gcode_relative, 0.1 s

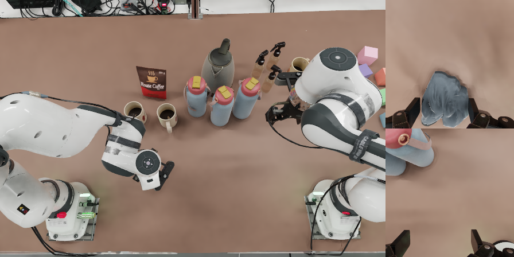R 227 -295 262, 0 0 -100, 3 -100 0, 86. L 138 237 19, 19 24 -95, -86 51 -5, 69. Camera -89 8 1036, 36 2 -93, -1 -100 -2

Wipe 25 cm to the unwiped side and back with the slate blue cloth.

T1 G91 G1 X0.0 Y0.0 Z0.0 A0.0 B0.0 C0.0 S85.5
T2 G91 G1 X1.0 Y-12.8 Z-1.1 A0.0 B0.0 C0.0 S29.5
